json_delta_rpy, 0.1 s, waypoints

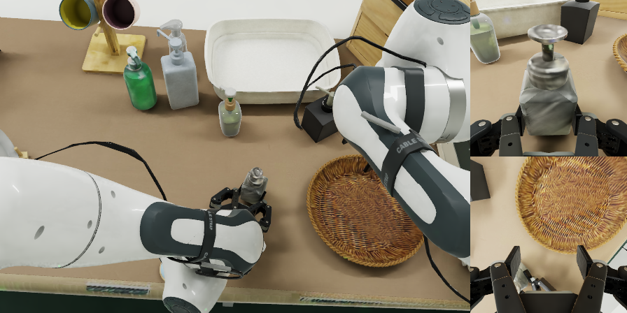R 406 -246 208, 1 -1 -100, -88 -48 -1, 69. L 398 -54 32, 84 -35 -41, -39 -92 0, 49. Camera -3 1 851, 52 -1 -86, 4 -100 4

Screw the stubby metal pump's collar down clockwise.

{"right": {"position": {"x": -9.6, "y": -25.9, "z": 10.6}, "rotation": {"roll": -0.3, "pitch": 0.3, "yaw": 1.5}, "grip": 0.78}, "left": {"position": {"x": 35.0, "y": -15.8, "z": -0.7}, "rotation": {"roll": 0.0, "pitch": 0.8, "yaw": 1.7}, "grip": 0.11}}
